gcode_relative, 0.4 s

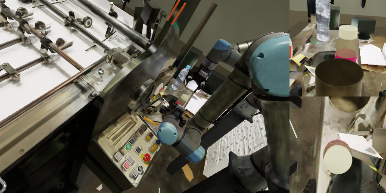R 425 -1 52, 0 0 -100, 100 9 0, 65. L 420 214 -26, 8 -94 -34, -100 -8 0, 87. Camera 441 919 479, 19 -78 -60, -78 -49 39

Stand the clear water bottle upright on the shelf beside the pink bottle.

T1 G91 G1 X42.1 Y-100.8 Z43.8 A0.0 B0.0 C0.0 S64.8
T2 G91 G1 X0.0 Y0.0 Z0.0 A0.0 B0.0 C0.0 S87.6
